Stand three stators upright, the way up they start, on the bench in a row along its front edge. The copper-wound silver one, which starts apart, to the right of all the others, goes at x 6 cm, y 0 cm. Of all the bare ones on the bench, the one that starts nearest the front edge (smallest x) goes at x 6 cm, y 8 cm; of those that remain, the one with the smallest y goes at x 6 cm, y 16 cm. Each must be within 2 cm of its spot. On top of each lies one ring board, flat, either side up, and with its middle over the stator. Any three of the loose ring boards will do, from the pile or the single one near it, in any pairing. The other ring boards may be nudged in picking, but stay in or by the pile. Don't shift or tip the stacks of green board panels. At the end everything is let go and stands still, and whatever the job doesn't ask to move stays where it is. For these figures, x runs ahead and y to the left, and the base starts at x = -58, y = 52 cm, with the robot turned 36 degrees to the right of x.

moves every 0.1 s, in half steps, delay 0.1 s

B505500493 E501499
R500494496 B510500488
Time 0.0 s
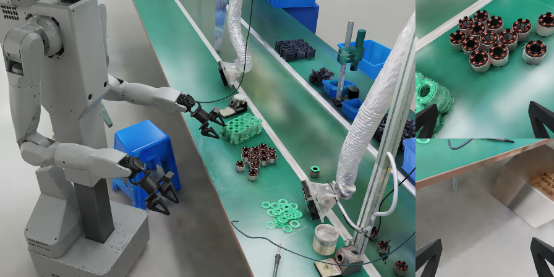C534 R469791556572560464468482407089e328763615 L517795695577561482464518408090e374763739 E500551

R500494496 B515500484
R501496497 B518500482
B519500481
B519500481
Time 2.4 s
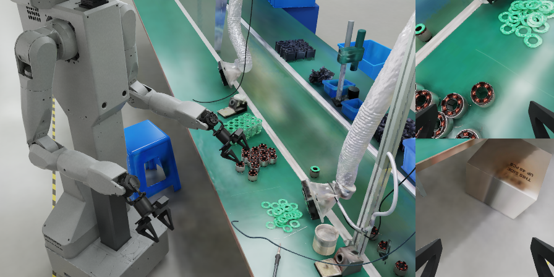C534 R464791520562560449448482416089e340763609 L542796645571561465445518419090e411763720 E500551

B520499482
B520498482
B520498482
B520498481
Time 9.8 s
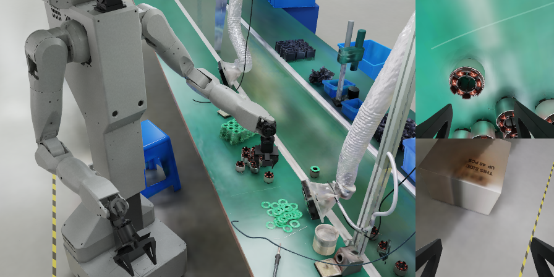C534 R450790483548559435430482431089e351758600 L567810644500600501400500506060e487742714 E500551

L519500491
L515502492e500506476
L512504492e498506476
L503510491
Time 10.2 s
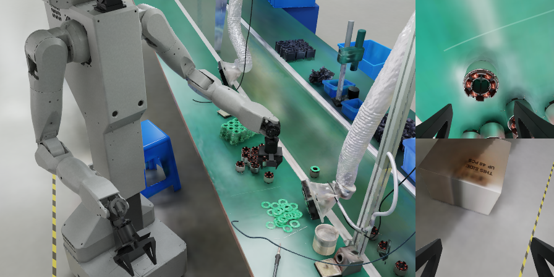C534 R450790483548559435430482431089e351758600 L571810643501600500400501507060e488742711 E500551

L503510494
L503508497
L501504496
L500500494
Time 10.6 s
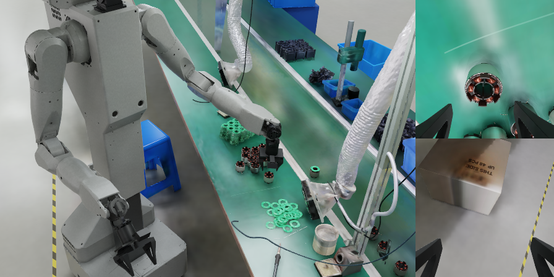C534 R450790483548559435430482431089e351758600 L571812643500600500400500506060e488743709 E500551

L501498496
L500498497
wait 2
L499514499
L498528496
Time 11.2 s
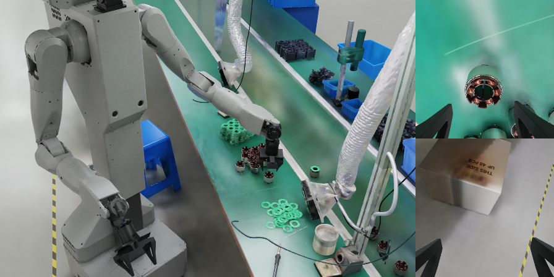C534 R450790483548559435430482431089e351758600 L571813642501600500400501507060e487743708 E500551

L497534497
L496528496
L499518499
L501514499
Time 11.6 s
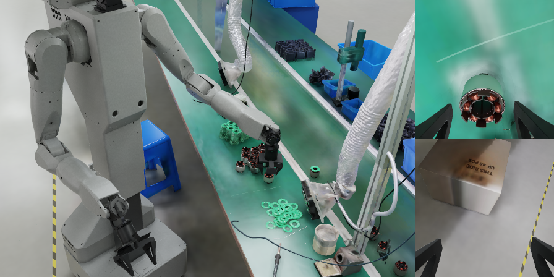C534 R450790483548559435430482431089e351758600 L571819642500600500400500507060e486744706 E500551

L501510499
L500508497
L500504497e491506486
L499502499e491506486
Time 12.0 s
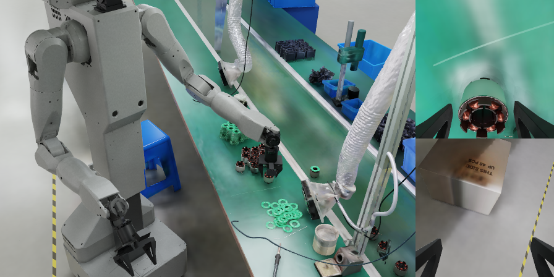C534 R450790483548559435430482431089e351758600 L571821642500600500400500507060e486745705 E500551

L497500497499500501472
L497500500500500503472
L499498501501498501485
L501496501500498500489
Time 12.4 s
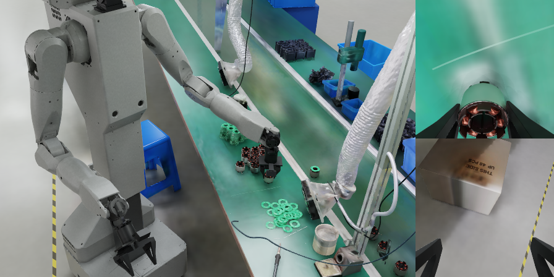C534 R450790483548559435430482431089e351758600 L571822641500600500400500507044e485746703 E500551

L501496501500500500489
L500496503500500500489
L500480503
L499466501
L500436500
L507412501
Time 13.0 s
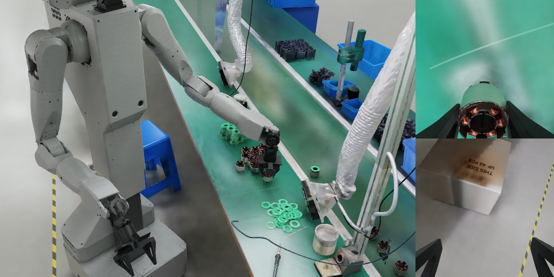C534 R450790483548559435430482431089e351758600 L569818641498600500400498507044e485745705 E500551

L511434502
L514468502
L504494504
hold
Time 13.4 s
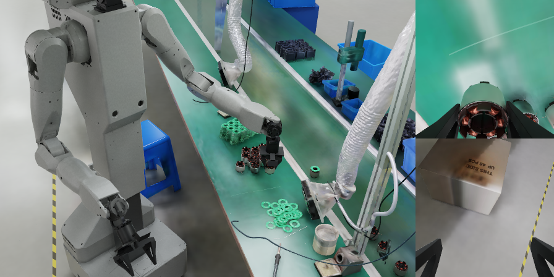C534 R450790483548559435430482431089e351758600 L571808641500600499400500507044e487743709 E500551

hold
hold
L501496499
L501496499
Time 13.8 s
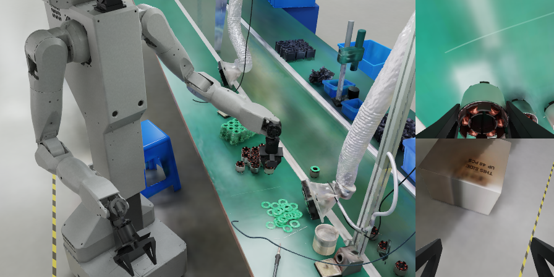C534 R450790483548559435430482431089e351758600 L570809642499600500400499507044e487743709 E500551

L501496499
L489496479500504500490
L479496458500508500490
L468494438499510501490
L465492429497510500490
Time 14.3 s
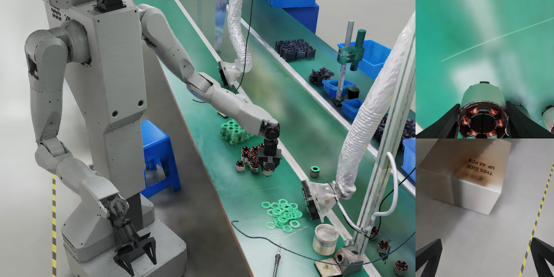C534 R450790483548559435430482431089e351758600 L567810636499600500401499511044e486744707 E500551

L466492431499510499490
L478492456500506500490
L478492456499506501490
L475494447500508500490
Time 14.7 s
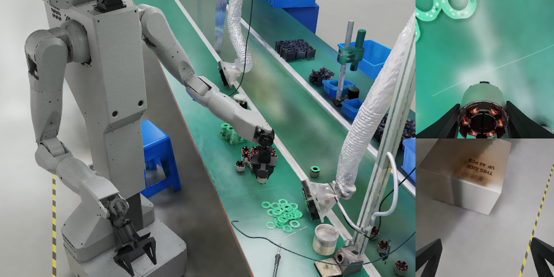C534 R450790483548559435430482431089e351758600 L560810625499600500401499517044e486746701 E500551

L471492435499510499490
L463492425497510500490
L462492426499510501490
L469492442499510501490
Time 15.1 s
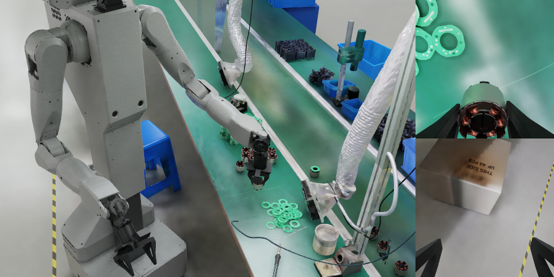C534 R450790483548559435430482431089e351758600 L553810613500600500403500524044e485747696 E500551

L474492443499510501490
L471494440500512500490
L480494451500508500490
L477494449499510501490
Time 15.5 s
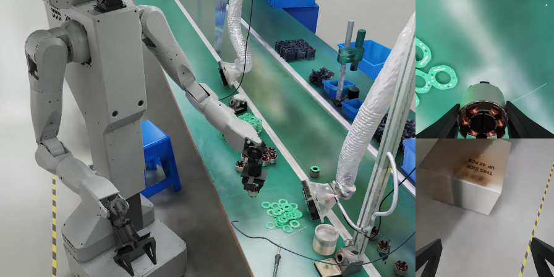C534 R450790483548559435430482431089e351758600 L548810602500600500405500530044e485748689 E500551

L471496446500514500490
L472504444500514500490
L476514453499512501490
L485510469499508501490
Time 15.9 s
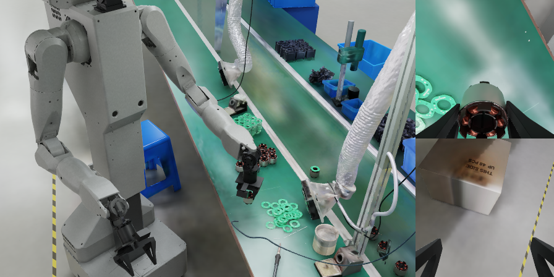C534 R450790483548559435430482431089e351758600 L542812592499600500408500539044e485748683 E500551

L494516483500506500490
L497522489
L501520490500504500490
L498516493
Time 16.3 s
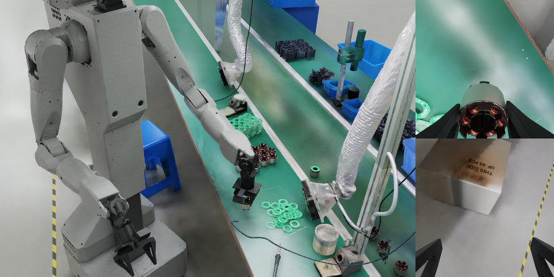C534 R450790483548559435430482431089e351758600 L541816590499600500409499541044e483749680 E500551

L498514496
L501512496
L500510497
L500510497
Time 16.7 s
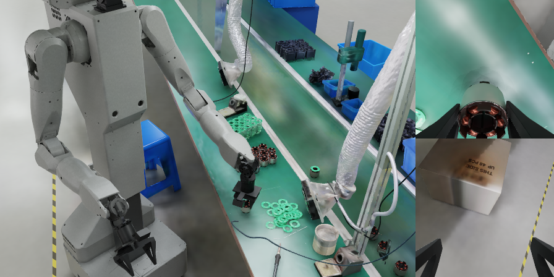C534 R450790483548559435430482431089e351758600 L541820590500600501409499542044e482749679 E500551

L501510496
L500506497
hold
L500496497
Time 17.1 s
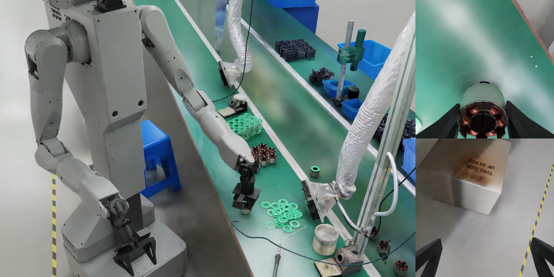C534 R450790483548559435430482431089e351758600 L541822590500600501409499542044e482749678 E500551

L500496497
L500496497
L500496497
L500496497
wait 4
L500498500500500500517
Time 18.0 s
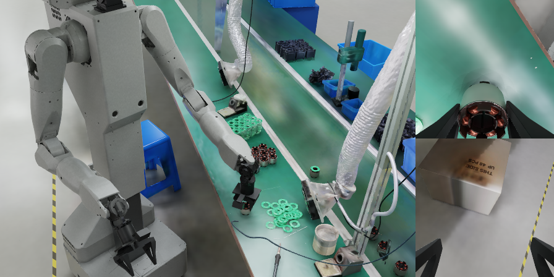C534 R450790483548559435430482431089e351758600 L541821589499600500409499542044e482749678 E500551

L500498500500500500517
L500496500500500500513
L499496501
L499476501
